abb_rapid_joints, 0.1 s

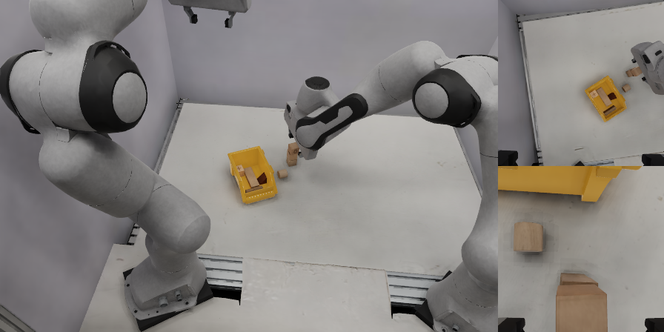R joints -19 37 11 -109 -11 155 -23, 493 68 94, 10 13 -99, 89 42 15, 75. L joints 24 -24 20 -111 8 88 39, 425 319 562, 0 -1 -100, -15 -99 1, 78. Camera -434 123 993, 67 8 -74, 11 -99 0
T_ROB_R: MoveAbsJ [-18.5,37.3,11.1,-109.1,-10.5,154.6,-22.9], vmax, fine, tool0;
T_ROB_R: g_MoveTo 74.7;
T_ROB_L: MoveAbsJ [23.6,-23.8,20.2,-110.6,7.7,88.0,39.3], vmax, fine, tool0;
T_ROB_L: g_MoveTo 77.6;

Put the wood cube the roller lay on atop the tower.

T_ROB_R: MoveAbsJ [-17.7,32.7,12.0,-109.8,-9.7,150.6,-21.8], vmax, fine, tool0;
T_ROB_R: g_MoveTo 77.8;
